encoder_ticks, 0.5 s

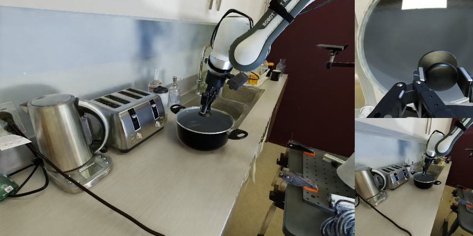R joints -5 8 5 -140 -2 160 3, 538 -1 152, 19 -1 -98, 2 100 0, 46. Camera 293 627 450, 46 -76 -46, -84 -53 3
1993,2140,2100,458,2020,3867,2082,46

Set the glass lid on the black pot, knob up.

1993,2143,2099,459,2017,3874,2084,6
